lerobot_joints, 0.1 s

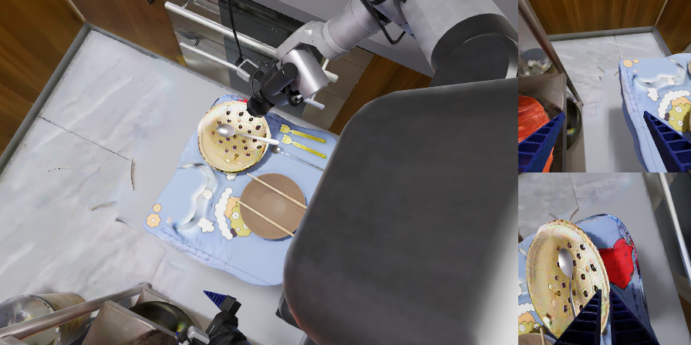R joints -38 -56 83 -74 -40 15 -12, 332 -309 86, 39 14 -91, -24 -94 -25, 12. L joints 41 15 -15 -115 10 12 94, 233 218 205, 79 -12 -60, -15 -99 1, 103. Camera 166 16 1093, 8 -17 -98, -90 -43 0
{"right_j1.pos": -37.8, "right_j2.pos": -56.3, "right_j3.pos": 83.1, "right_j4.pos": -73.8, "right_j5.pos": -40.3, "right_j6.pos": 14.8, "right_j7.pos": -11.9, "right_grip.pos": 11, "left_j1.pos": 41.0, "left_j2.pos": 15.4, "left_j3.pos": -14.8, "left_j4.pos": -115.0, "left_j5.pos": 10.1, "left_j6.pos": 12.1, "left_j7.pos": 94.3, "left_grip.pos": 100}

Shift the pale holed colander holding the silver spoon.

{"right_j1.pos": -30.8, "right_j2.pos": -58.9, "right_j3.pos": 78.1, "right_j4.pos": -87.2, "right_j5.pos": -24.7, "right_j6.pos": 21.3, "right_j7.pos": -5.6, "right_grip.pos": 0, "left_j1.pos": 41.0, "left_j2.pos": 15.4, "left_j3.pos": -14.8, "left_j4.pos": -115.0, "left_j5.pos": 10.1, "left_j6.pos": 12.1, "left_j7.pos": 94.3, "left_grip.pos": 100}
